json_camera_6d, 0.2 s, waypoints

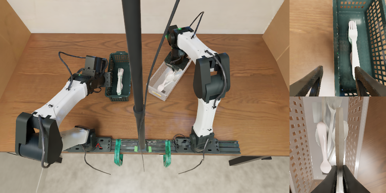R 159 -137 888, 9 41 91, 84 46 -29, 9. L -197 -90 854, 8 -17 98, 100 2 -8, 47. Camera 838, -1 -48 -88
{"right": {"position": [0.159, -0.137, 0.888], "rotation": [0.534, -0.788, 0.307, 0.840, 0.456, -0.292], "gripper": 0.009}, "left": {"position": [-0.197, -0.090, 0.854], "rotation": [0.006, -0.986, -0.168, 0.997, 0.020, -0.078], "gripper": 0.047}}

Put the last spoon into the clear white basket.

{"right": {"position": [0.141, -0.152, 0.890], "rotation": [0.556, -0.793, 0.250, 0.826, 0.493, -0.273], "gripper": 0.000}, "left": {"position": [-0.202, -0.089, 0.850], "rotation": [-0.004, -0.983, -0.183, 0.997, 0.011, -0.082], "gripper": 0.048}}
